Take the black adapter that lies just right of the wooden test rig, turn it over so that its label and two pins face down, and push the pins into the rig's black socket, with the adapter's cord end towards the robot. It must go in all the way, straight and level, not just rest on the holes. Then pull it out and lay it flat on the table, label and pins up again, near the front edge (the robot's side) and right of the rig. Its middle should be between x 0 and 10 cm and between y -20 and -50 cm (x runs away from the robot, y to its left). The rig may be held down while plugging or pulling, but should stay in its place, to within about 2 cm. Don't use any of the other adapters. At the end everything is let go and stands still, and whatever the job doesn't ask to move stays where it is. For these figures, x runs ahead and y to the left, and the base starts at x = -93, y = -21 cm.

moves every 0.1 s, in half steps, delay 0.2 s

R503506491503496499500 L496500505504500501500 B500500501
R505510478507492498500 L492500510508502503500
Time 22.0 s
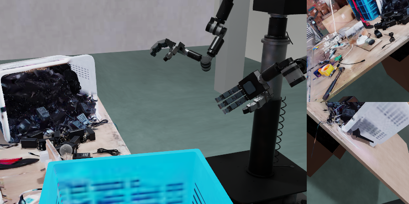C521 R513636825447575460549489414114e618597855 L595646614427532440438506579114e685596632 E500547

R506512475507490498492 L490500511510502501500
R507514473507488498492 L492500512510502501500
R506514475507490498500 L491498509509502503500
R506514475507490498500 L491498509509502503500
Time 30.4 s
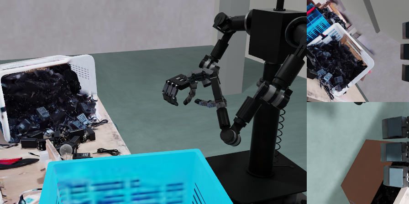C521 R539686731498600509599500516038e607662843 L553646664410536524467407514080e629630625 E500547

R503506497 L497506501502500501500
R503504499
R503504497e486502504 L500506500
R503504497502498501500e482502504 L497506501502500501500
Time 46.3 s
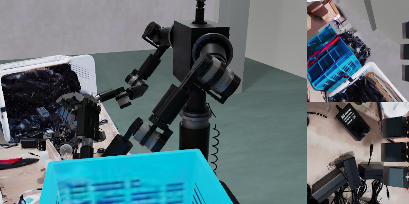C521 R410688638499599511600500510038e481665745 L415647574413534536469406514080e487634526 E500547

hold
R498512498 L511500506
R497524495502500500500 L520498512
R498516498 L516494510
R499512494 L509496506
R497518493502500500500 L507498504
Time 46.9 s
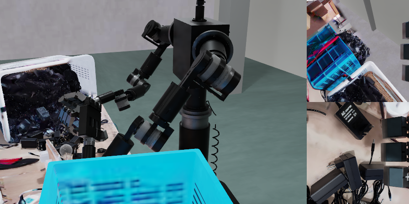C521 R409691638499599512600500509038e484663744 L417647575413534537469406514080e488633527 E500547

R497520497e511490486 L507498504e503492503
R499514496502500500500e511490488 L506498499e501488506
R498510498 L505494505
R499512496 L505500503
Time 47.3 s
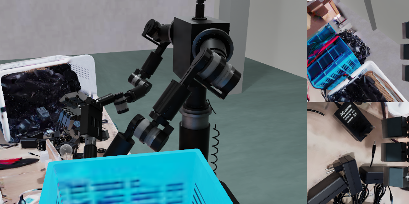C521 R409694637499599513600500509038e487662741 L419647576413534537469406514080e488630525 E500547

R497512497502500500500 L504498501
R498510498 L504498501
R499508496 L502498502
R498508498 L502498502
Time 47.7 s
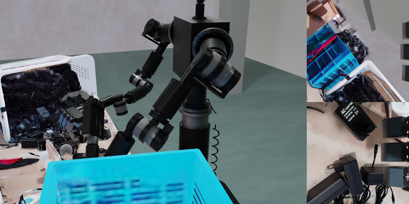C521 R408697636499599514600500509038e488661739 L420646577413534537469406513080e487628521 E500547

R498506500502500500500 L504500501
R498506500
R500504498
R498502498 L502498502
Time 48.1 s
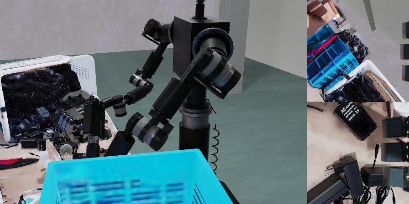C521 R408699636498599515600500509038e489661739 L421646577413534537469406513080e487627520 E500547

R498502498 L503498503
R498504500502500502500 L505498503
L505498503
R500502500 L504498501
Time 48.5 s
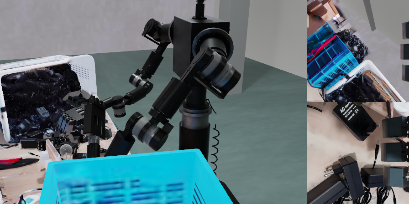C521 R408700635499599515600500509038e488661738 L421646577413534537469406513080e487626519 E500547

R500504500 L504498501
R498504500 L503498503
R498504500 L503500503
R498504498502500500500 L505500503
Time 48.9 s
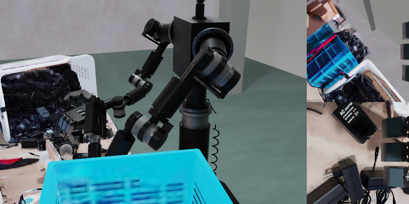C521 R408701635498599515600500509038e487661738 L422646578413534537469406513080e486625517 E500547

Re502500492 L505498503
R498502500 L504498501
R500504498 L504498501
R498504500 L503498503
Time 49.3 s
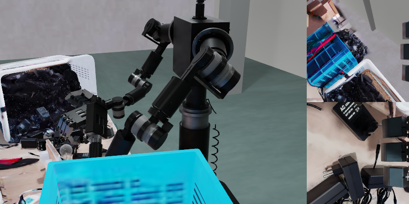C521 R407702635498599516600501509038e487661738 L423646578413534537469406513080e486624516 E500547

hold
hold
hold
hold
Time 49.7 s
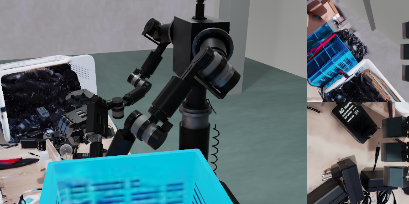C521 R408702634498599516600501509038e486661738 L423645579413534537469406513080e486623516 E500547

R490506500 L507498504
R482512498498502500500 L516496510
R482508500 L513498507
R482508500500500502500 L507498504
R480514500498500500500 L507498504
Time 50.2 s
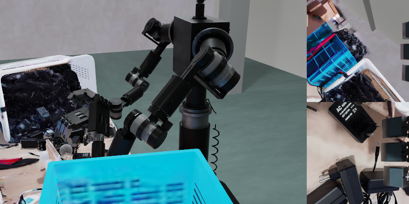C521 R406704634499599514600500508038e482660739 L425645580413534537469406513080e486622514 E500547

R475516501500502500500 L509498506
R476516499498502500500 L507498506
R480512498 L507498504
R484514501 L507496504
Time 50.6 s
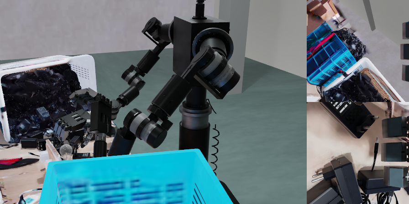C521 R402707633500599512600499507038e476657739 L427645581413534537469406513080e486621513 E500547

R492518500 L507496504
R496518501498500502500 L507498504
R496516499 L507498504
R496514501e508502490 L505498505
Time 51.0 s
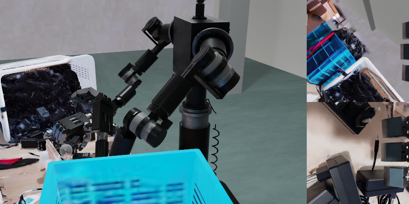C521 R400711633500599512600499507038e472655739 L428645582413534537469406513080e486620512 E500547

R496510499e512504490 L505498503
R500512500 L505498503
R502510500 L505498503
R500510500 L505498503e506500489
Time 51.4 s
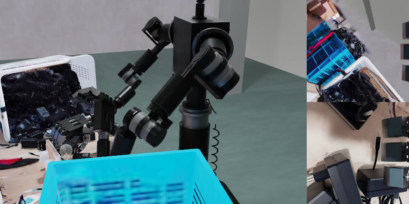C521 R398714634499599511600500507038e471655738 L430644583413534537469406513080e486619511 E500547

R500508500 L505498503e506500489
R500506500 L505500503
R500506500e510502492 L503500503
R500506500e512504492 L504498501
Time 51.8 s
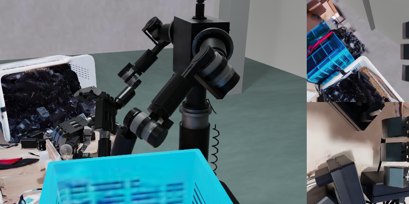C521 R398717634499599511600500507038e471655737 L431644583413534537469406514080e486619509 E500547

R500508500 L504498501
R500506500 L503498503
hold
L502498500
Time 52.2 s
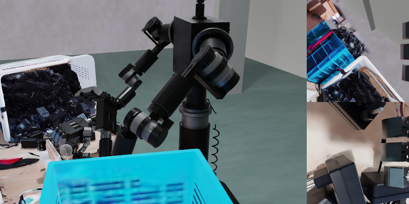C521 R398718634499599511600500507038e472655736 L432644584413534537469406513080e486619509 E500547

R500500498 L504498501
R500502498 L503500503
L503500503
R500502500 L505498503
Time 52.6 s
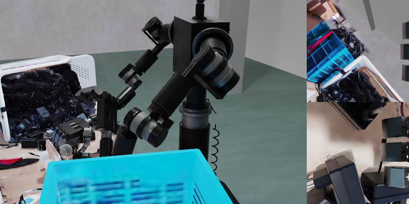C521 R398718634499599511600500507038e472655736 L432644584413534537469406513080e486618508 E500547

Re511502496 L505498503
Re511502496 L504498501
R500502502 L504498501
R500502500 L503498503
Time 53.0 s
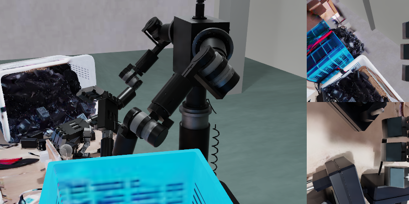C521 R398718634499599511600500507037e473655735 L433644585413534537469406513080e486618508 E500547

R500502500 L503498503
hold
hold
hold
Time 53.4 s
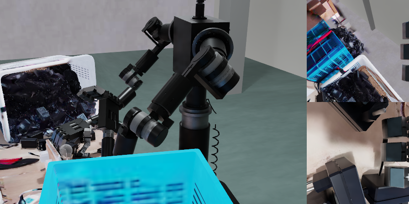C521 R398719634499599511600500507037e473656735 L434644585413534537469406513080e486618508 E500547

hold
hold
R500500500500500500471
R500500500500500500471
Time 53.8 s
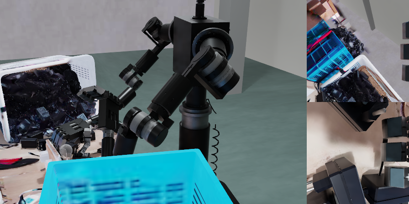C521 R398719634499599511600500507037e473656735 L434644585413534537469406513080e486618508 E500547

hold
hold
R500498500500500500505
hold
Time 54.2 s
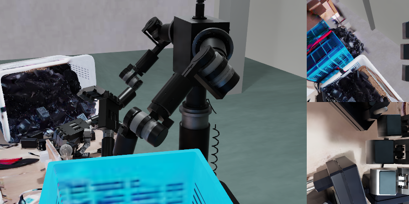C521 R398719634499599511600501507005e473656735 L434644585413534537469406513080e486618508 E500547

hold
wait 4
R500488500
R500476498
R500478498
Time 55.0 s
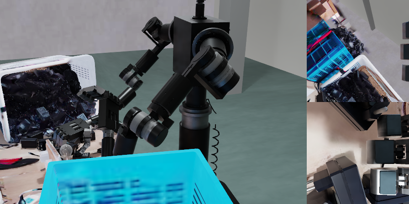C521 R398719634499599512600501507006e474656735 L434644585413534537469406513080e486618508 E500547

R500480502
R500474502
R500472500
R500472500
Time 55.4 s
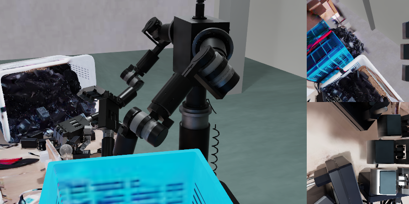C521 R399714633499599512600500507006e475657736 L434644585413534537469406513080e486618508 E500547

R500480500
R500492498
hold
hold
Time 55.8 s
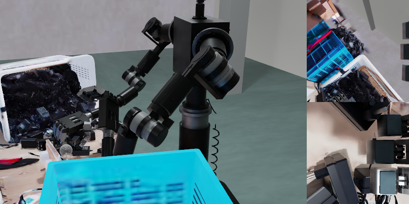C521 R398709633499599511600500507006e477657737 L434644585413534537469406514080e486618508 E500547

hold
R502492498496498499500 L507498504
R505488497492498498500 L516496510
R509484498488498499500 L516496510
R513478497484498501500 L513498507
R513478497482496500500 L511498506
